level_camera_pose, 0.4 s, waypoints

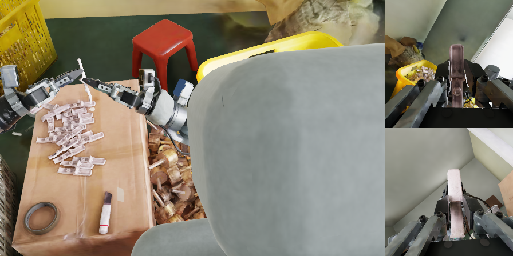R -234 499 536, -84 -55 -3, -38 55 75, 21. L -251 480 542, 83 -17 54, 38 -55 -75, 20. Camera 845, 0 78 63, 100 0 0
R442625384416445497462555575021 L437620386583483554538445425020

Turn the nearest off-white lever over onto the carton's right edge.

R441625384416445497462555575000 L437620386583484554538445425035
